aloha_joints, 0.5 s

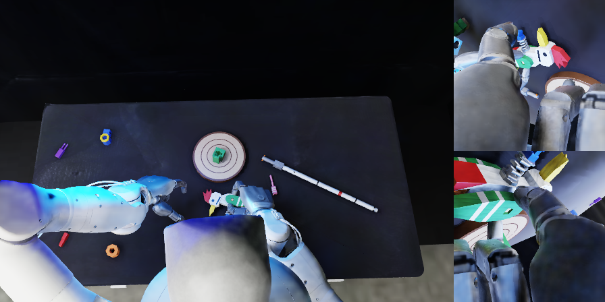R joints 1 -20 56 112 -137 15 -35, 369 -20 44, 18 46 -87, -94 35 -1, 27, tips -46 -76 200, -45 -113 201, -26 -75 100, -5 -78 94, 13 -85 83. L joints 135 -35 -78 121 -43 -23 -6, 336 135 113, -26 -35 -90, 96 1 -29, 77, tips -54 54 199, -55 144 199, -25 76 99, -4 79 94, 15 84 84. Camera 67 -8 1231, 36 0 -93, -1 -100 -1
[2.348, -0.607, -1.368, 2.114, -0.752, -0.396, -0.111, 0.81, -0.054, 0.054, 0.199, -0.055, 0.144, 0.199, -0.025, 0.076, 0.099, -0.004, 0.079, 0.094, 0.015, 0.084, 0.084, 0.022, -0.343, 0.979, 1.955, -2.396, 0.259, -0.613, 0.28, -0.046, -0.076, 0.200, -0.045, -0.113, 0.201, -0.026, -0.075, 0.100, -0.005, -0.078, 0.094, 0.013, -0.085, 0.083]

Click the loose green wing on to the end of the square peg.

[2.348, -0.607, -1.368, 2.114, -0.752, -0.396, -0.111, 0.83, -0.054, 0.055, 0.199, -0.055, 0.144, 0.199, -0.025, 0.077, 0.099, -0.004, 0.079, 0.094, 0.015, 0.084, 0.084, 0.020, -0.342, 0.975, 1.933, -2.403, 0.240, -0.601, 0.00, -0.046, -0.076, 0.201, -0.045, -0.113, 0.201, -0.026, -0.075, 0.100, -0.005, -0.078, 0.094, 0.013, -0.085, 0.083]
